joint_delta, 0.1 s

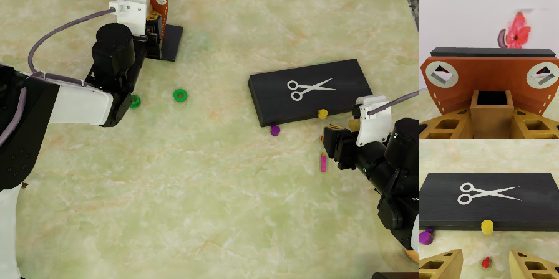R joints 0 64 16 17 -10 -6, 316 -278 89, 84 17 -52, 19 -98 0, 38. L joints -24 127 68 54 -12 -2, 560 106 119, 98 -18 -11, -19 -98 1, 26. Camera 2 3 707, 42 -4 -91, -2 -100 4

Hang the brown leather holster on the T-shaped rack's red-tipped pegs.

R500500500500500500501 L501506515492502499474
